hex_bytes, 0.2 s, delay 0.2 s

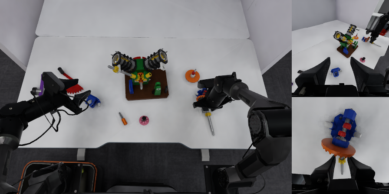R 293 819 286, 1 100 -9, 99 0 16, 35. L -219 613 291, 59 49 64, 74 0 -68, 59. Camera 849, 1 92 39, 100 -2 0

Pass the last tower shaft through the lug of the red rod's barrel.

7FC7FD82D800800800A7E800800800800800800661
